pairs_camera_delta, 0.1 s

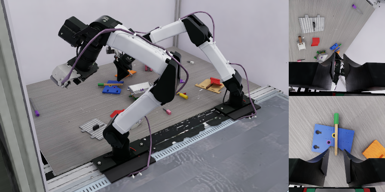R -131 -97 1529, -71 62 33, -2 -50 87, 35. L -217 -68 1049, -45 55 70, -73 -68 6, 22. Camera 745, 0 -86 -50

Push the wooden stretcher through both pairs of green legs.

R: position x=+1 y=+28 z=+11 rotation rx=-0.5 ry=+0.9 rz=-0.6 grip=+1 | L: position x=+0 y=+0 z=+0 grip=-1
